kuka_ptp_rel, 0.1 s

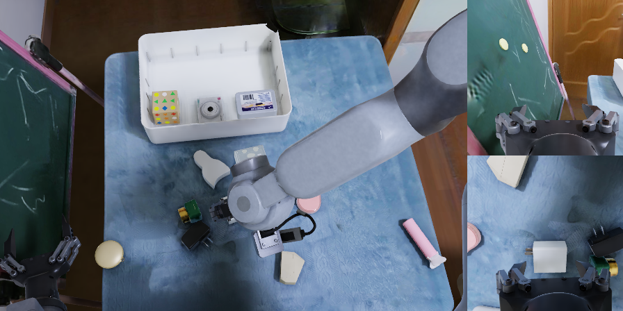R joints -136 -61 70 113 -22 -9 -49, 436 -137 46, 31 -2 -95, 8 100 1, 80. L joints 77 -74 -30 -115 -14 25 -1, 535 219 132, 94 -13 -30, -14 -99 0, 90. Camera 127 22 1016, 39 -19 -90, -44 -90 0

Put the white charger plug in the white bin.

R: PTP_REL {A1 -0.94, A2 -0.38, A3 -0.17, A4 -1.13, A5 -0.39, A6 0.11, A7 0.60}
R: GRIP(80.1)
